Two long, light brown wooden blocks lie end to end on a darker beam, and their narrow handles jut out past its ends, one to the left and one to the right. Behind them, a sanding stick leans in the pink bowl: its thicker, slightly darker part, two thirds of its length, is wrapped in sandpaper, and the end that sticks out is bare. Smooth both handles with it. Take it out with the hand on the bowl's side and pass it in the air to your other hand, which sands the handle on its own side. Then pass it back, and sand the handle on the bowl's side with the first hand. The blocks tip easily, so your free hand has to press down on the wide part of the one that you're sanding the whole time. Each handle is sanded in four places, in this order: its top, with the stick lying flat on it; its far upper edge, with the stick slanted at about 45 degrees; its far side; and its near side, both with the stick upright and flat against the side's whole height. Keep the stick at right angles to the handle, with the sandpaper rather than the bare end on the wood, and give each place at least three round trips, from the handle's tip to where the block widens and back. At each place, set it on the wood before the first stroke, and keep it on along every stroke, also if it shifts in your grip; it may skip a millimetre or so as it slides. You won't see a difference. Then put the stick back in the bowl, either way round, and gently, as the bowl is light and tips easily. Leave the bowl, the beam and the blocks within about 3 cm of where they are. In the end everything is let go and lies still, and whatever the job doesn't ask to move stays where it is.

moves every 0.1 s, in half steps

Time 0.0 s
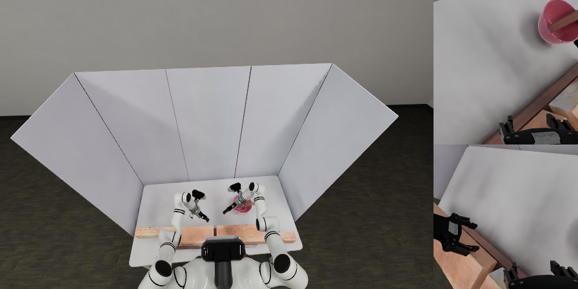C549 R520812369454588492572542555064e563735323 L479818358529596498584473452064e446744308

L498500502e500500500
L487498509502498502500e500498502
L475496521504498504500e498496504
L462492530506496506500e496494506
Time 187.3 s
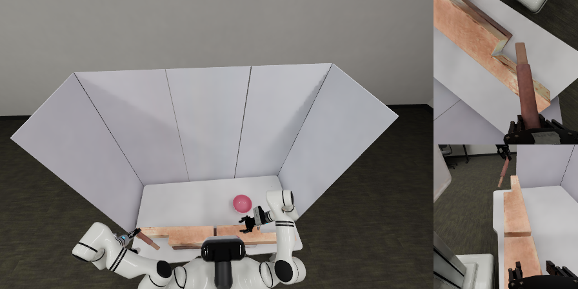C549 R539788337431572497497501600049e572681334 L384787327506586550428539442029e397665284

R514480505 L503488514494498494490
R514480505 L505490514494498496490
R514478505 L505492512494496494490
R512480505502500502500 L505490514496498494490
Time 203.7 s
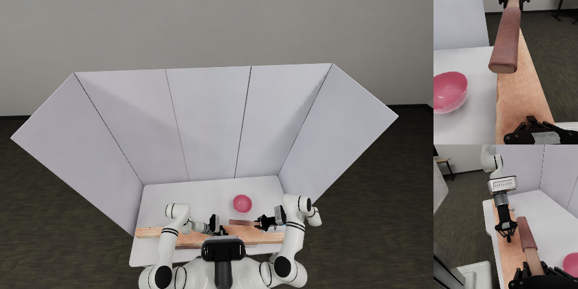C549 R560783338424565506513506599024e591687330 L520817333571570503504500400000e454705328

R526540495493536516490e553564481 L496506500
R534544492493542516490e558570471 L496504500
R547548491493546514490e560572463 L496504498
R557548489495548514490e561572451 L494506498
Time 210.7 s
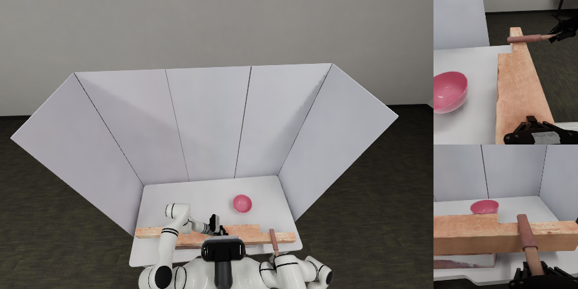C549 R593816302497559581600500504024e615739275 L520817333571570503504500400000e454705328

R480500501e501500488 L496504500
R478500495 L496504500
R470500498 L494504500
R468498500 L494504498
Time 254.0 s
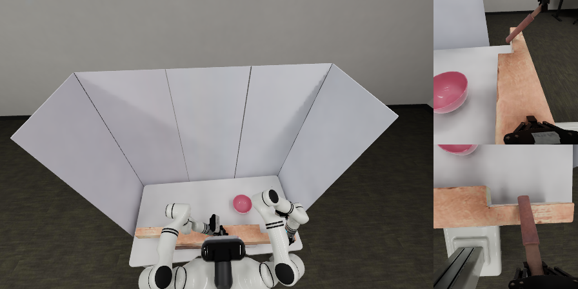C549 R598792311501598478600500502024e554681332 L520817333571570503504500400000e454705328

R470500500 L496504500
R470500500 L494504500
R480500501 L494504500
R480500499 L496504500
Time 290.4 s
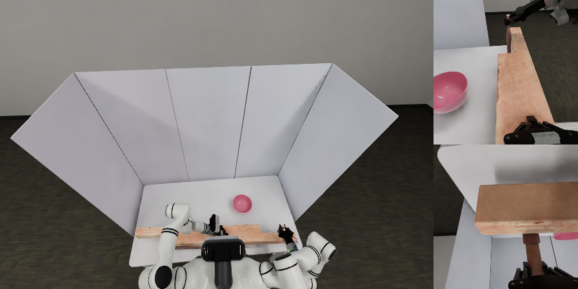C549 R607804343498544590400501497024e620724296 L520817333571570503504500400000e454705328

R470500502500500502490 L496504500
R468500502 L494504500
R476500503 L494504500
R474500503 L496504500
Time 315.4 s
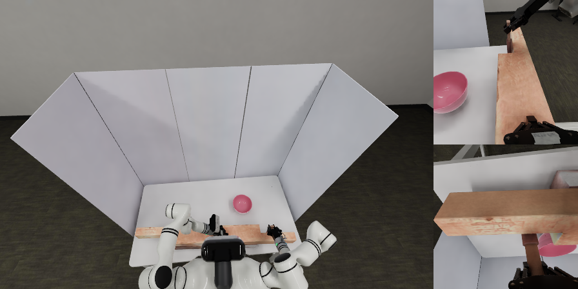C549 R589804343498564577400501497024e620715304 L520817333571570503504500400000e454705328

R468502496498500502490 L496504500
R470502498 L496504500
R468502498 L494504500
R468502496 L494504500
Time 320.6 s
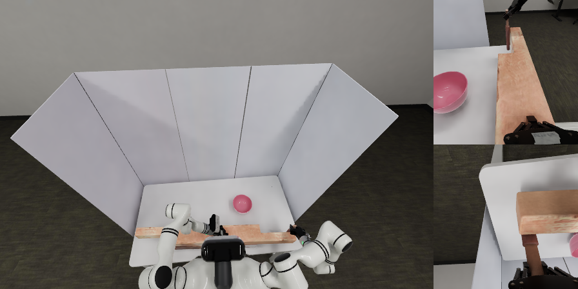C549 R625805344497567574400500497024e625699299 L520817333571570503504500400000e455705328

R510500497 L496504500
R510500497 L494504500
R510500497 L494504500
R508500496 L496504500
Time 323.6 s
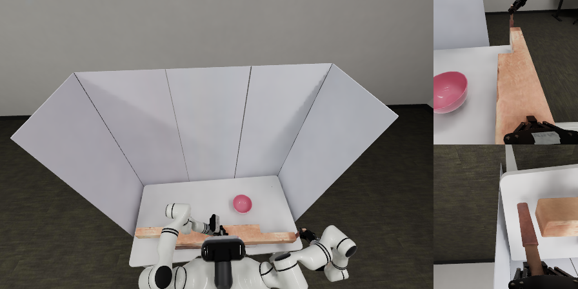C549 R638803337499567574400501498024e627699294 L520817333571570503504500400000e455705328

R495500476506498502490 L494504500
R497498480 L496504500
R495500478 L496504500
R493498478506500500490 L494504500
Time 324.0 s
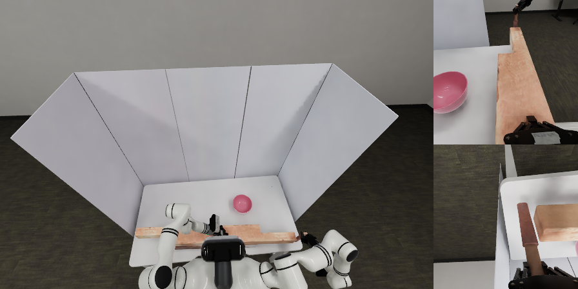C549 R638803332498565576400501497024e628702291 L520817333571570503504500400000e455705328

R495498476506500500490 L494504500
R495500474506500502490 L496504500
R495498478506500502490 L496504500
R493500480 L494504500
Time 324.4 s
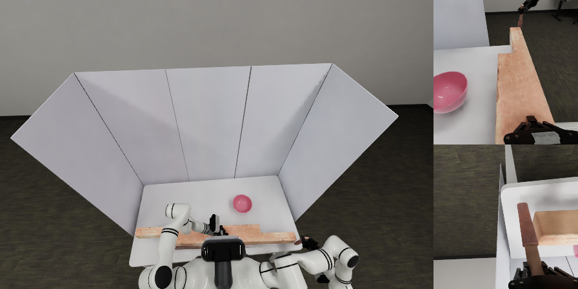C549 R638803326498563577400500497024e629705286 L520817333571570503504500400000e455705328

R485500483504498500490 L494504500
R479500485 L496504500
R473502484 L496504500
R477500489 L494504500
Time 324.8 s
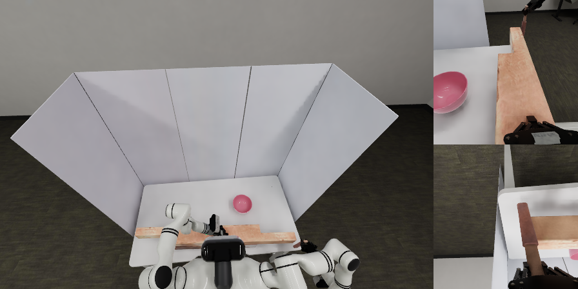C549 R635803322498563578400501496024e629707284 L520817333571570503504500400000e455705328

R474502497 L494504500
R470502504 L496504500
R466504506 L496504500
R473502509 L494504500
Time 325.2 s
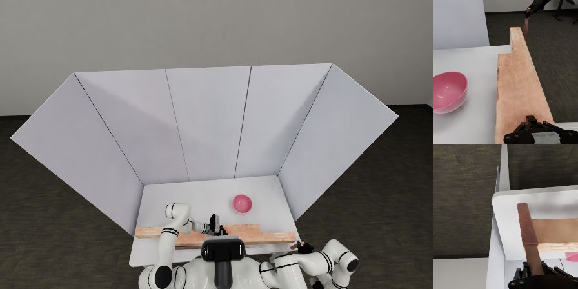C549 R630805320498563578400501496024e629708284 L520817333571570503504500400000e455705328

R481502513 L494504500
R487500519 L496504500
R489500519 L496504500
R493498518 L494504500
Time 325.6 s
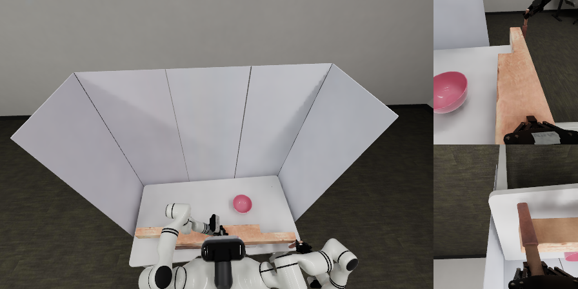C549 R628805321498563578400501497024e629708285 L520817333571570503504500400000e455705328

R495496516 L494504500
R495496514 L496504500
R497496512 L496504500
R498496508 L494504500
R485496509504500502490 L494504500
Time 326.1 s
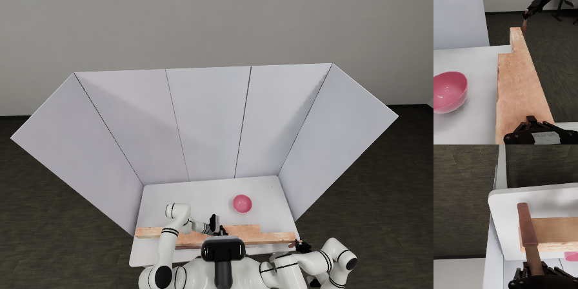C549 R628805322498563578400501496024e629708285 L520817333571570503504500400000e455705328

R473496509 L496504500
R466496508506500502490 L496504500
R466496508 L494504500
R466498506 L494504500
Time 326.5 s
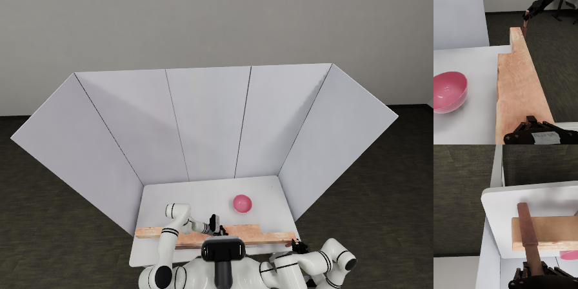C549 R623805323497561579400501496024e628710285 L520817333571570503504500400000e455705328

R468496508 L496504500
R468496508504502502490 L496504500
R473496511 L494504500
R472496506 L494504500
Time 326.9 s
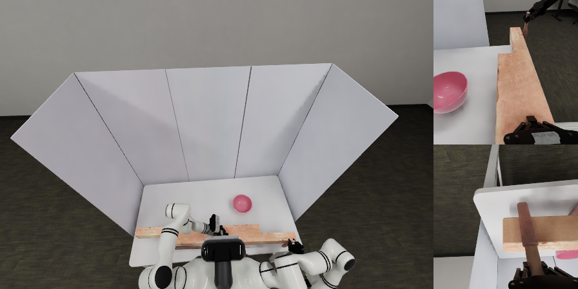C549 R617805323498561579400500497024e628711285 L520817333571570503504500400000e455705328

R470496506 L496504500
R466496506 L496504500
R468496506504500502490 L494504500
R468496506 L494504500
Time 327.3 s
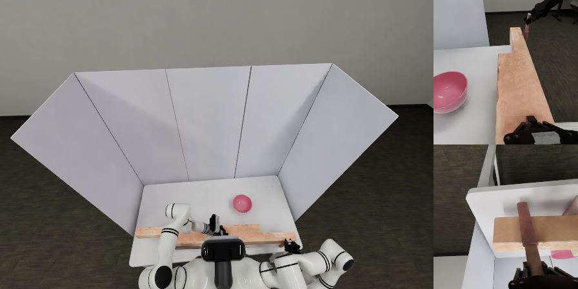C549 R611805322497561579400500496024e628713285 L520817333571570503504500400000e455705328

R468496506 L496504500
R468496506 L496504500
R468496504 L494504500
R476498505 L494504500
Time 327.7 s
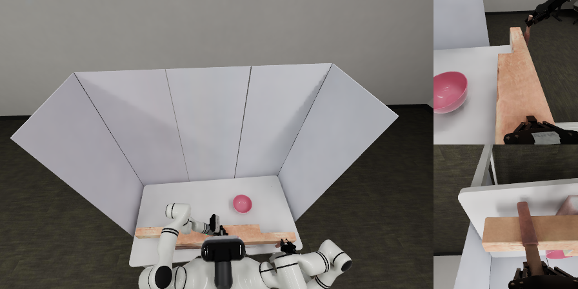C549 R605805322497560580400500496024e627716285 L520817333571570503504500400000e455705328

R478498505 L496504500
R474496507504502500490 L496504500
R468496504 L494504500
R466496504 L494504500
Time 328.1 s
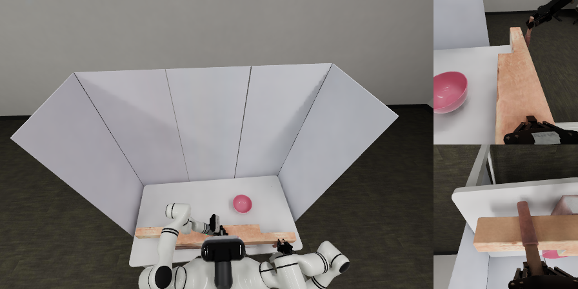C549 R600805322498560580400501497024e626719284 L520817333571570503504500400000e455705328

R468496504 L496504500
R468496504 L496504500
R468498504 L494504500
R468498504 L494504500
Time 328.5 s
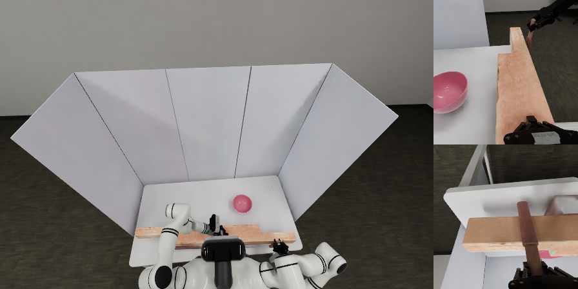C549 R594805322498560580400501496024e625722284 L520817333571570503504500400000e455705328

R478496505 L496504500
R478496505 L496504500
R474496505 L494504500
R468498502504500502490 L494504500
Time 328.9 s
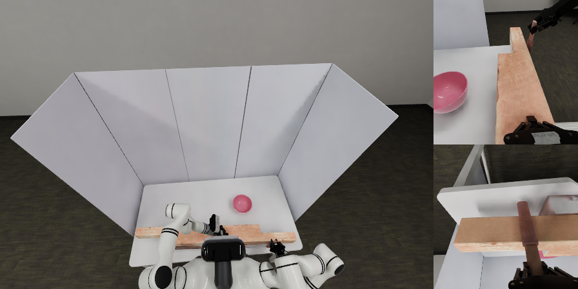C549 R589805322497559580400501496024e623725283 L520817333571570503504500400000e455705328

R470498502 L496504500
R468496504 L496504500
R468496504 L494504500
R468496504 L494504500
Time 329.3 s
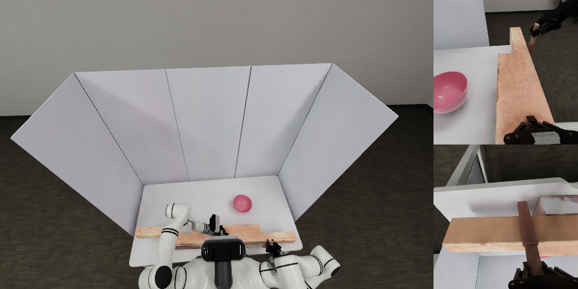C549 R583805321497559581400501496024e621729282 L520817333571570503504500400000e455705328

R468496504 L496504500
R478496503 L496504500
R504498504 L494504500
R524496507 L494504500
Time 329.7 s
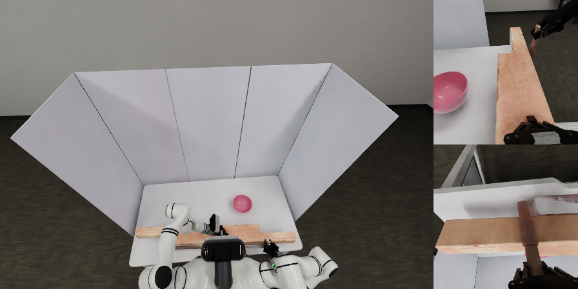C549 R581805321497559581400499497024e621731281 L520817333571570503504500400000e455705328

R532496508504500498490 L496504500
R530494510 L496504500
R530496508 L494504500
R530496508 L494504500
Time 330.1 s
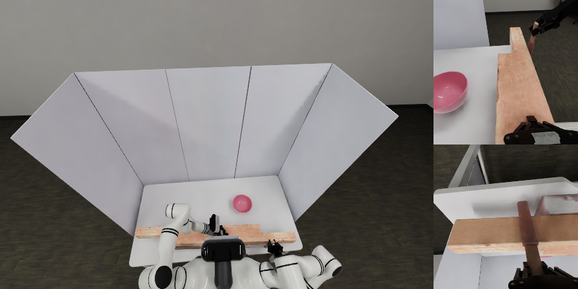C549 R587805321497559581400499497024e623727282 L520817333571570503504500400000e455705328

R530494510 L496504500
R522494509 L496504500
R522494509504500498490 L494504500
R526496507 L494504500
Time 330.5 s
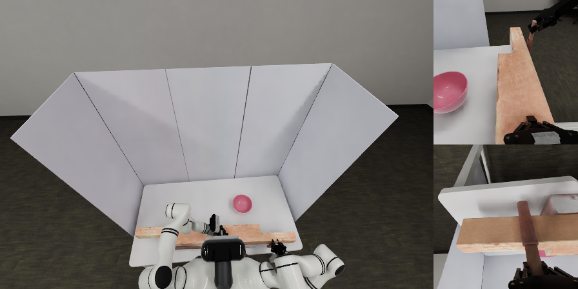C549 R592805322497558581400500497024e624725282 L520817333571570503504500400000e455705328

R530496506 L496504500
R530494506 L496504500
R528494508 L494504500
R530496508 L494504500
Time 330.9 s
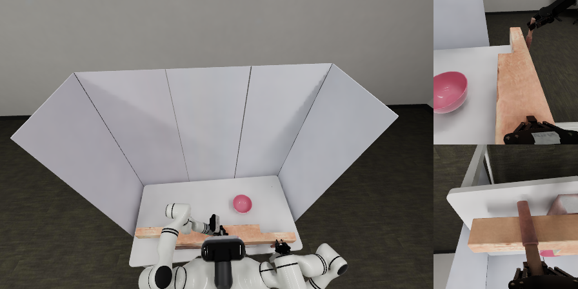C549 R599805321498558581400500497024e625721283 L520817333571570503504500400000e455705328

R530496510504498500490 L496504500
R530494510 L496504500
R518494509 L494504500
R518494507 L494504500
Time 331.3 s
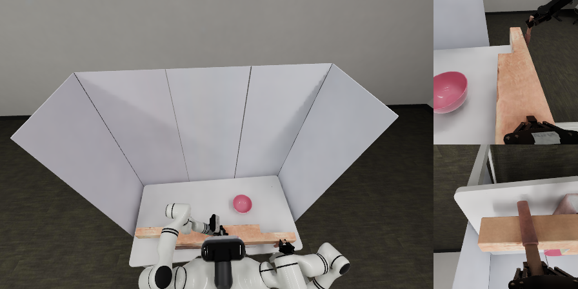C549 R603805322498557582400500497024e626719283 L520817333571570503504500400000e455705328

R522496507 L496504500
R530496508 L496504500
R528496508 L494504500
R528494510 L494504500
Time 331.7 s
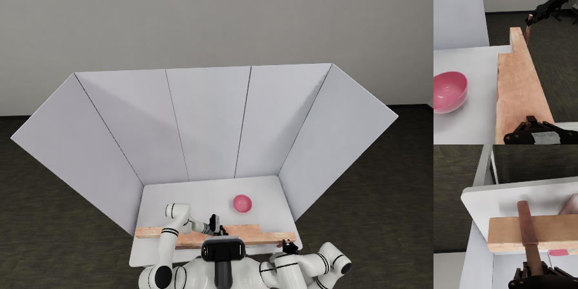C549 R610805322497558582400499497024e627717283 L520817333571570503504500400000e455705328

R528494510504500500490 L496504500
R528494510 L496504500
R528496506 L494504500
R518496505 L494504500
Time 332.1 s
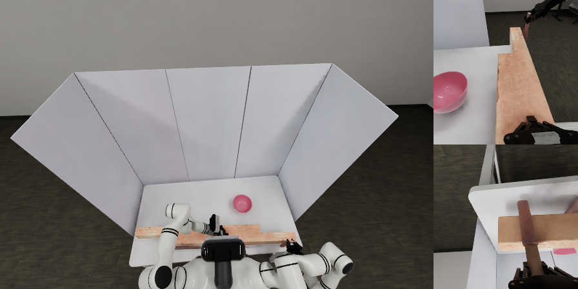C549 R615805322497557582400499497024e628715283 L520817333571570503504500400000e455705328

R518496505 L496504500
R522496505 L496504500
R530496506504498498490 L494504500
R528496506 L494504500
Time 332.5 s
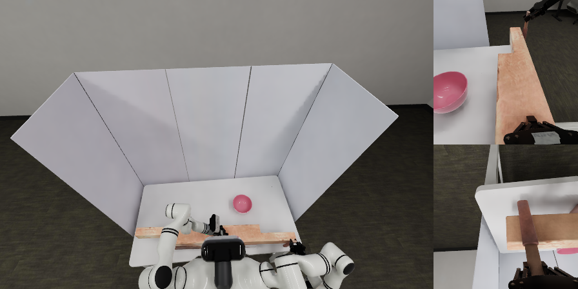C549 R620805322497556583400500497024e628715282 L520817333571570503504500400000e455705328

R526496505 L496504500
R526496505 L496504500
R528496506 L494504500
R528496506 L494504500
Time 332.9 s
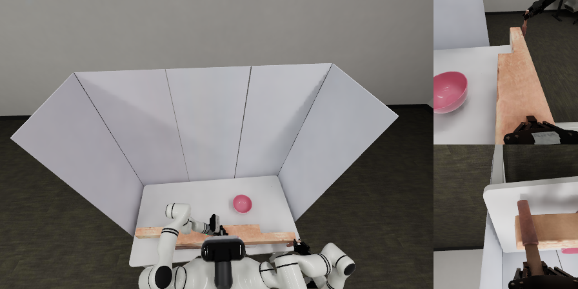C549 R626805322497556583400500497024e628714282 L520817333571570503504500400000e455705328

R518496505 L496504500
R493496510504500500490 L496504500
R475498513 L494504500
R477496513 L494504500
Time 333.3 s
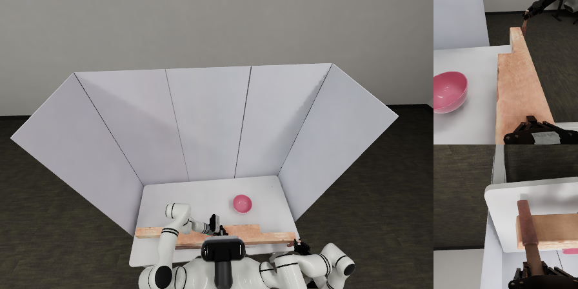C549 R626805323498556583400500497024e628714281 L520817333571570503504500400000e455705328

R475494511 L496504500
R471494510 L496504500
R467496510506500502490 L494504500
R466496508 L494504500
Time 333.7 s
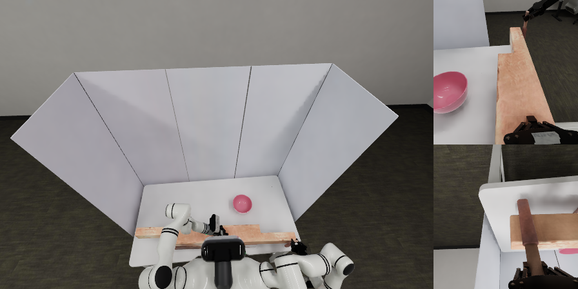C549 R621805323497555583400501497024e628715282 L520817333571570503504500400000e455705328

R464494508 L496504500
R466494506 L496504500
R468496506 L494504500
R473496509 L494504500
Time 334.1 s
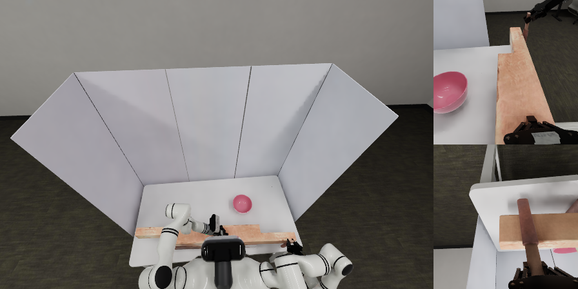C549 R615805322497555584400500497024e627717282 L520817333571570503504500400000e455705328

R473496509 L496504500
R469494508 L496504500
R466496506504500502490 L494504500
R468496506 L494504500
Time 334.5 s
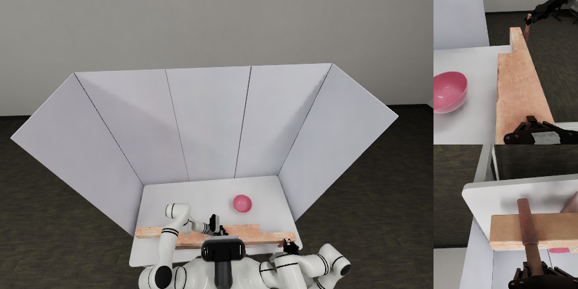C549 R610805322497554584400500496024e627718282 L520817333571570503504500400000e455705328

R468496506 L496504500
R468496506 L496504500
R468496504504502502490 L494504500
R474496505 L494504500
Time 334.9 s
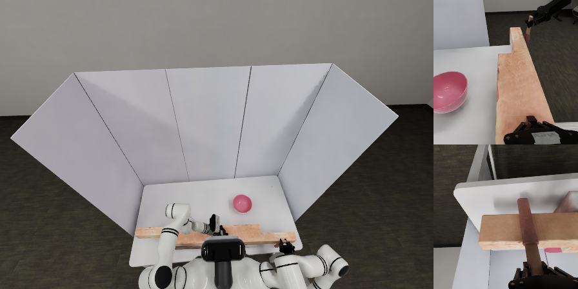C549 R604805322497554584400501496024e626721281 L520817333571570503504500400000e455705328

R474496505 L496504500
R472496504 L496504500
R468496504 L494504500
R468496504 L494504500
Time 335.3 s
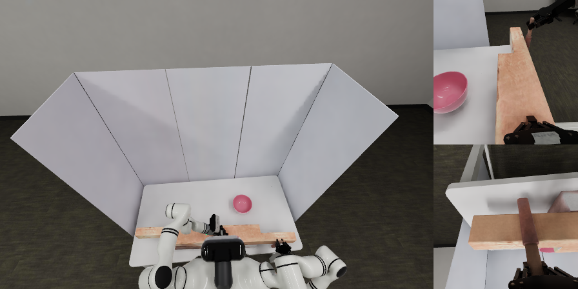C549 R599805322497553584400500496024e625724281 L520817333571570503504500400000e455705328

R470496504 L496504500
R470496504504502500490 L496504500
R470496504 L494504500
R472498504 L494504500
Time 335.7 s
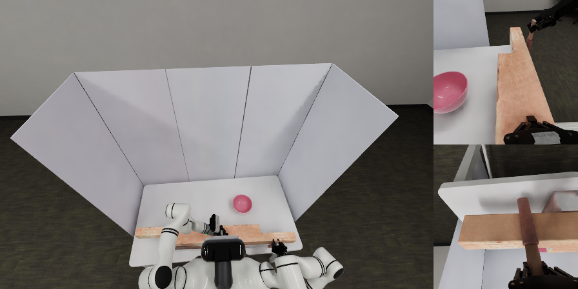C549 R592805322497553585400501496024e623728280 L520817333571570503504500400000e455705328

R476496505 L496504500
R478496505e497508490 L496504500
R480496505 L494504500
R480496503 L494504500
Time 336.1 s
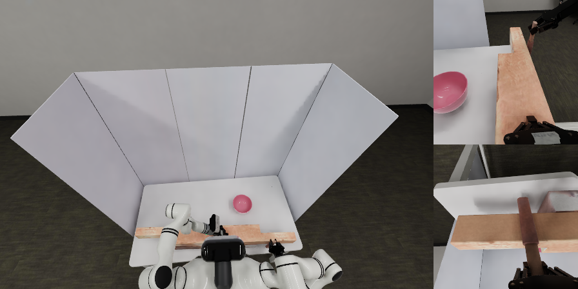C549 R589805322498553585400501497024e622729278 L520817333571570503504500400000e455705328

R482496503 L496504500
R484496505 L496504500
R486496505 L494504500
R488496505 L494504500
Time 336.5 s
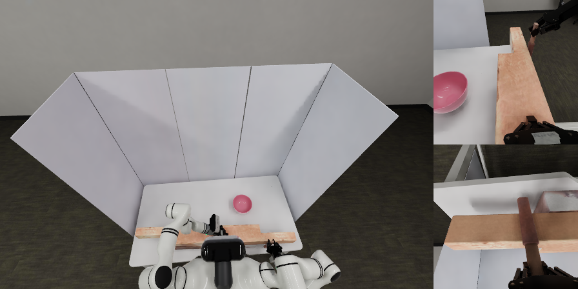C549 R585805322497553585400501496024e621731278 L520817333571570503504500400000e455705328

R490496503 L496504500
R490496503 L496504500
R490496505 L494504500
R492496506 L494504500
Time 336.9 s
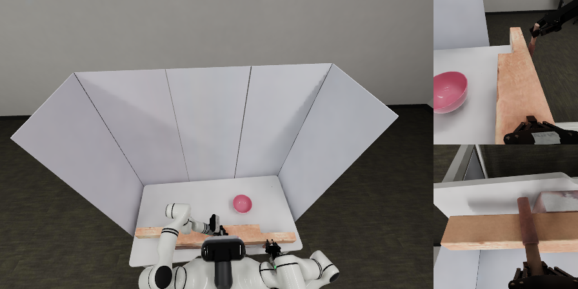C549 R584805321497553585400501496024e620732277 L520817333571570503504500400000e455705328

R494496506 L496504500
R494496506 L496504500
R492496506 L494504500
R492496504 L494504500
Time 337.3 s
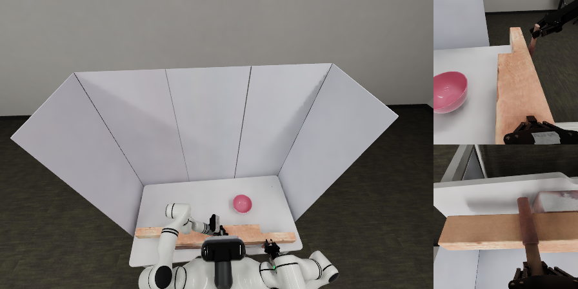C549 R582805321497553585400501496024e620733277 L520817333571570503504500400000e455705328

R494496504 L496504500
R494496506504500502490 L496504500
R492494506 L494504500
R492496506 L496504500
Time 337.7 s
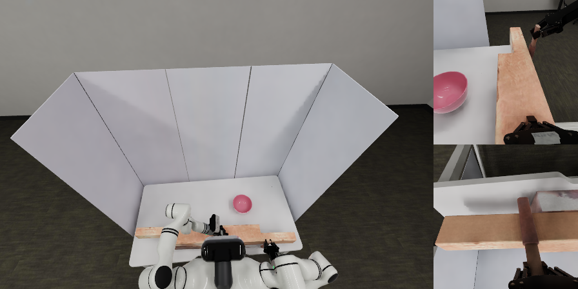C549 R581805321497552585400500496024e619734277 L520817333571570503504500400000e455705328

R492496504 L496504500
R494496504 L494504500
R498496506 L494504500
R500494506 L496504500
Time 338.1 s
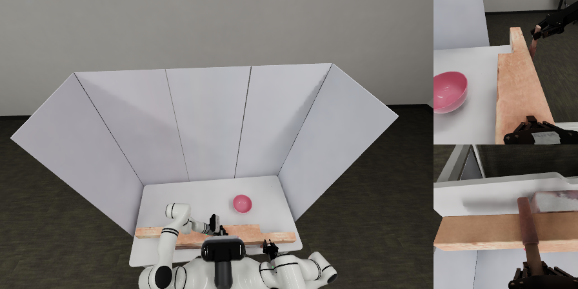C549 R580805321497552585400500496024e619735277 L520817333571570503504500400000e455705328

R500494506 L496504500
R500496506 L494504500
R500496506 L494504500
R500496504 L496504500
R500496504 L496504500
R500498504 L494504500
R500498504 L494504500
R500498504 L496504500
L496504500
L494504500
L494504500
L496504500
